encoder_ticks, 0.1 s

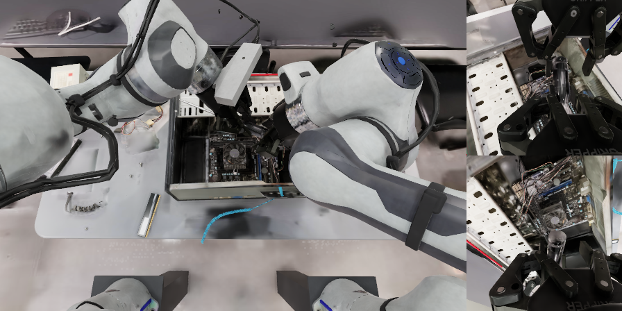R joints 59 -22 -33 -149 5 147 -46, 414 -56 248, 15 34 -93, -93 38 -1, 61. L joints 10 4 -34 -124 -42 119 -67, 439 -24 246, -24 -57 -78, -92 39 0, 28. Camera 169 20 797, 33 -1 -94, 1 -100 1
2723,1803,1674,355,2109,3721,1523,61,2164,2091,1663,636,1565,3404,1285,28

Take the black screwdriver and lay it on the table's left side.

2716,1803,1670,354,2107,3724,1527,60,2163,2093,1663,635,1567,3404,1284,0
